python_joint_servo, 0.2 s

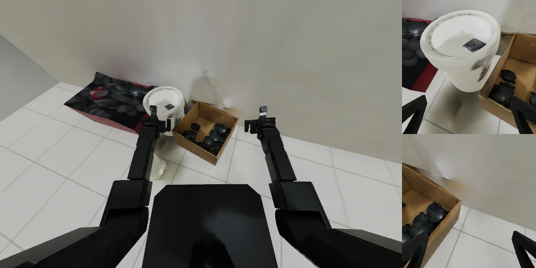R joints -5 9 0 -87 1 0 34, 604 -278 460, 84 -10 -53, -1 -99 17, 99. L joints 7 -8 0 86 -1 -1 -35, 614 267 467, 85 8 -52, 0 -99 -16, 99. Torso joints 220. Base. Camera 220 25 973, 51 1 -86, -1 -100 -1
right.servo_j([-0.088, 0.160, 0.000, -1.510, 0.013, 0.000, 0.594])
right.gripper.move(0.099)
left.servo_j([0.114, -0.143, -0.001, 1.505, -0.016, -0.019, -0.606])
left.gripper.move(0.099)
torso.move(0.220)
base.move(0.000, 0.000, 0.000)

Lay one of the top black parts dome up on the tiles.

base.move(0.009, -0.003, 0.007)
